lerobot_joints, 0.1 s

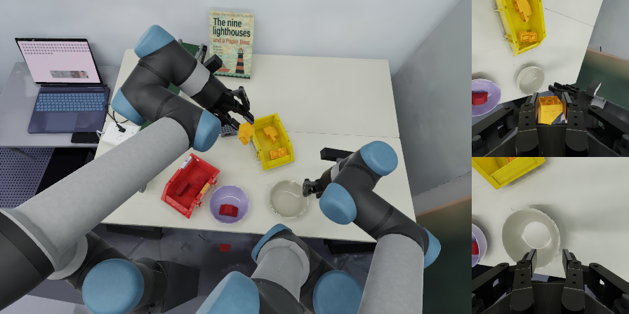R joints -219 -114 148 -116 -80 -40, 281 -248 126, 0 23 -97, 0 -97 -23, 36. L joints -210 -91 116 -130 -132 -42, 408 -21 317, -18 -67 -72, 18 -74 65, 32. Camera 31 -18 931, 41 1 -91, 5 -100 1
{"right_j1.pos": -219.1, "right_j2.pos": -113.7, "right_j3.pos": 147.9, "right_j4.pos": -115.7, "right_j5.pos": -79.6, "right_j6.pos": -39.8, "right_grip.pos": 42, "left_j1.pos": -209.6, "left_j2.pos": -90.8, "left_j3.pos": 116.4, "left_j4.pos": -129.7, "left_j5.pos": -132.4, "left_j6.pos": -41.9, "left_grip.pos": 38}

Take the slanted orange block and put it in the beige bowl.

{"right_j1.pos": -219.1, "right_j2.pos": -113.7, "right_j3.pos": 147.9, "right_j4.pos": -115.7, "right_j5.pos": -79.6, "right_j6.pos": -39.8, "right_grip.pos": 42, "left_j1.pos": -209.5, "left_j2.pos": -90.5, "left_j3.pos": 116.2, "left_j4.pos": -129.1, "left_j5.pos": -132.7, "left_j6.pos": -41.7, "left_grip.pos": 0}
